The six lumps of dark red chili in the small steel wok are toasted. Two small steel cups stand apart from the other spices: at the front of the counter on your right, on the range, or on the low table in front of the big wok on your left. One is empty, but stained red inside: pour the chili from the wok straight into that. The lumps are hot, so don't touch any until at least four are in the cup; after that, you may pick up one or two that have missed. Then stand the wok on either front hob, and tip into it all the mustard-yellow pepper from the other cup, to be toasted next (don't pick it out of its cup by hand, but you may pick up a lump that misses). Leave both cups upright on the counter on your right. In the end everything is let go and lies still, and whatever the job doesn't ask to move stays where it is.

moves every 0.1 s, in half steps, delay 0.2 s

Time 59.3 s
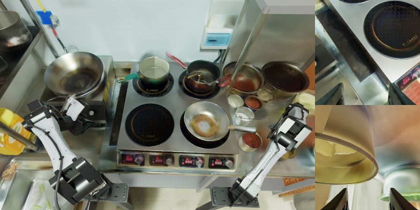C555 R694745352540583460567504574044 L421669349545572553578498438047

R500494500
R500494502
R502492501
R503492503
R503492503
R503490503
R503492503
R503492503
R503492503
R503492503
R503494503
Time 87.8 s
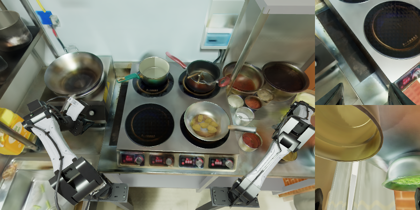C555 R693736347540581456566508574097 L421669349545572553578498438047

R506458517508498492500
R506480509505500495500
R502504501
R499516496
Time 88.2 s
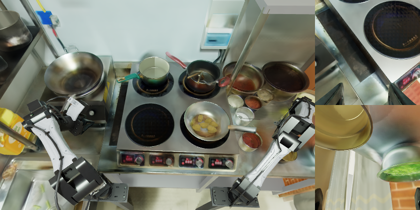C555 R694727350544581461566501575097 L421669349545572553578498438047

R499516496
R499518496
R499516496
R499516496
R499516496
R499514496
R499514496
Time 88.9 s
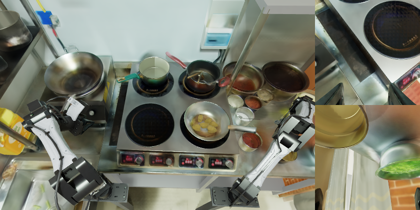C555 R694727351544581461566500575097 L421669349545572553578498438047

R499514496
R499512496
R499508496
hold
hold
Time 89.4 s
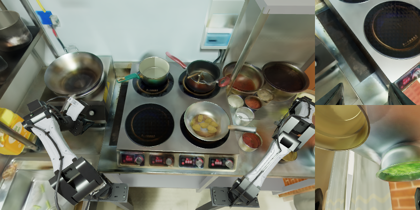C555 R694729350544581460566502575097 L421669349545572553578498438047

hold
hold
hold
hold
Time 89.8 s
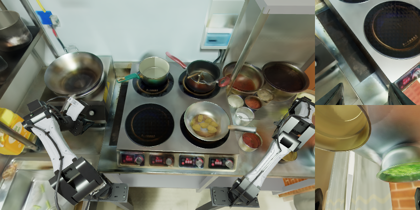C555 R694729350544581460566502575097 L421669349545572553578498438047

hold
hold
hold
hold
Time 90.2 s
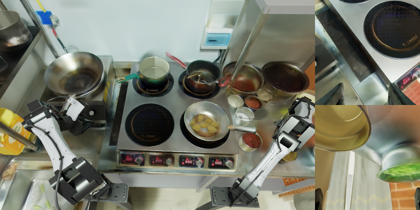C555 R694729350544581460566502575097 L421669349545572553578498438047

hold
hold
hold
hold
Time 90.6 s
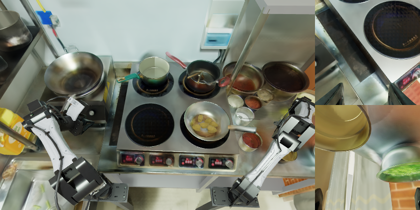C555 R694729350544581460566502575097 L421669349545572553578498438047

done
